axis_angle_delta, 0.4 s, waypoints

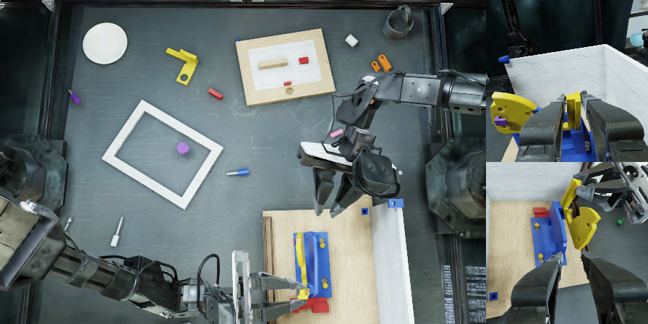R -62 -135 172, -80 23 -55, 12 97 23, 18. L -198 -90 146, 4 -99 10, -99 -5 -10, 15. Camera -122 3 857, 20 0 -98, 1 -100 0

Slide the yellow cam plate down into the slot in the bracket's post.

right rotation: -0.64 -0.23 -0.73 0.1; gripper: 1.8
left position: -0.1 -0.3 -0.4; rotation: 0.85 0.52 -0.10 6.6; gripper: 0.0
